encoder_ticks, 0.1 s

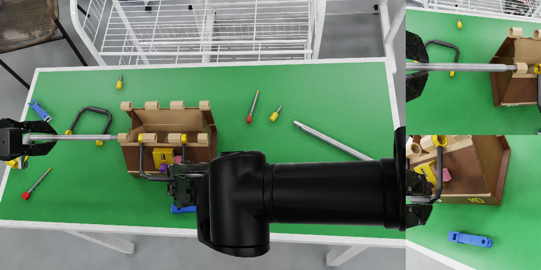R joints -88 -42 107 -130 123 -47 2, 387 19 157, 30 52 -80, -92 -5 -38, 11. L joints -62 86 -76 -125 14 30 -41, 462 304 188, 42 -27 -86, -90 -2 -43, 14. Camera 157 -198 915, 40 19 -90, 10 -98 -16
1044,1573,3261,568,3452,1510,2071,11,1347,3023,1179,621,2207,2387,1576,14

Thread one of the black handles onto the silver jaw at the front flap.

1044,1573,3261,568,3452,1510,2071,0,1346,3014,1180,610,2208,2406,1580,0
